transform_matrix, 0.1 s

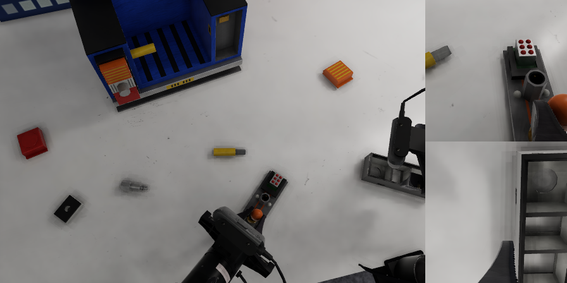R 186 -343 73, 0 0 -100, 86 -52 0, 71. L 168 -33 55, 53 -69 -49, -79 -61 0, 20. Camera 91 66 683, 36 -9 -93, -24 -97 0
right matrix: 0.518 0.855 -0.002 0.186 0.855 -0.518 -0.001 -0.343 -0.002 -0.002 -1.000 0.073; gripper: 0.071
left matrix: 0.299 -0.794 0.529 0.168 -0.394 -0.608 -0.689 -0.033 0.869 -0.003 -0.494 0.055; gripper: 0.020

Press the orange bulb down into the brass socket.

right matrix: 0.518 0.855 -0.002 0.186 0.855 -0.518 0.000 -0.343 -0.001 -0.001 -1.000 0.073
left matrix: 0.304 -0.794 0.527 0.169 -0.403 -0.609 -0.684 -0.032 0.863 -0.004 -0.505 0.053; gripper: 0.007
